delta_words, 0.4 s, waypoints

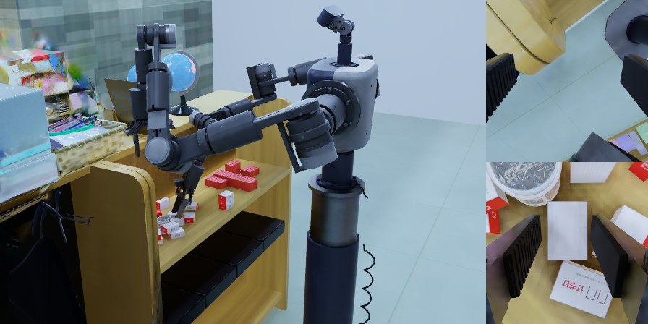R -236 835 1763, -38 91 -15, -36 0 93, 38. L -263 512 1474, 2 100 0, 90 -2 43, 74. Camera 883, 0 34 94, 100 0 0

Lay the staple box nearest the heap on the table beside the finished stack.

R left 3 down 17 away 2 tipaway 0 open 2 L right 0 tipaway 0
